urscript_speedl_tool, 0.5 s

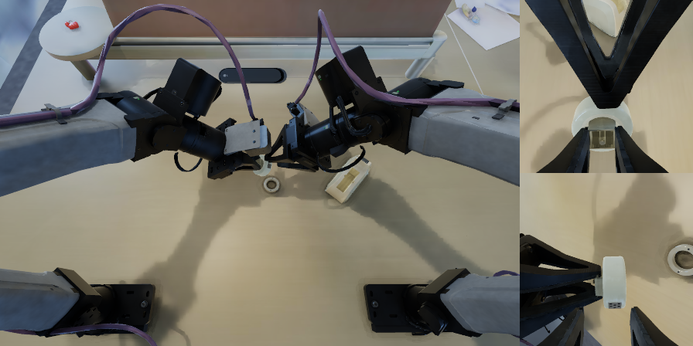R 33 415 206, -70 71 0, 71 70 0, 30. L -11 434 209, 71 71 1, 2 0 -100, 17. Camera 559, 0 92 39, 100 0 0

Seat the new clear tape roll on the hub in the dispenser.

speedl(in_tool([0.000, 0.000, 0.017, 0.00, 0.00, 0.00]), a=5) # right
rq_move(168) # right
speedl(in_tool([0.000, 0.000, 0.000, 0.00, 0.00, 0.00]), a=5) # left
rq_move(225) # left
